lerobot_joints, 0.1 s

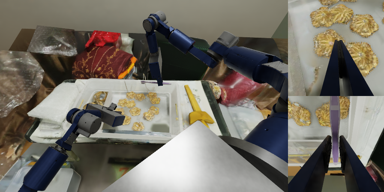R joints -19 58 44 -59 50 120 -35, 534 -448 125, -17 -16 -97, 73 -68 -1, 13. L joints -120 -123 144 -58 -8 59 2, 547 -181 31, 31 -58 -75, -89 -46 -1, 0. Torso joints 92. Base. Head -35 46. Camera 106 -34 619, 57 -40 -71, -58 -81 -1
{"right_j1.pos": -18.6, "right_j2.pos": 58.2, "right_j3.pos": 43.6, "right_j4.pos": -59.0, "right_j5.pos": 50.3, "right_j6.pos": 120.3, "right_j7.pos": -34.7, "right_grip.pos": 15, "left_j1.pos": -119.9, "left_j2.pos": -122.5, "left_j3.pos": 144.0, "left_j4.pos": -58.3, "left_j5.pos": -7.9, "left_j6.pos": 59.3, "left_j7.pos": 1.5, "left_grip.pos": 0, "t1.pos": 92.0, "forward.pos": 0.0, "left.pos": 0.0, "turn_left.pos": 0.0, "pan.pos": -35.2, "tilt.pos": 45.8}

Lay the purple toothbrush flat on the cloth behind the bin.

{"right_j1.pos": -17.5, "right_j2.pos": 57.7, "right_j3.pos": 43.8, "right_j4.pos": -58.8, "right_j5.pos": 50.5, "right_j6.pos": 120.9, "right_j7.pos": -36.1, "right_grip.pos": 0, "left_j1.pos": -119.9, "left_j2.pos": -122.5, "left_j3.pos": 144.0, "left_j4.pos": -58.7, "left_j5.pos": -7.9, "left_j6.pos": 59.8, "left_j7.pos": 1.5, "left_grip.pos": 0, "t1.pos": 92.0, "forward.pos": -0.2, "left.pos": -0.1, "turn_left.pos": 0.0, "pan.pos": -35.1, "tilt.pos": 45.7}
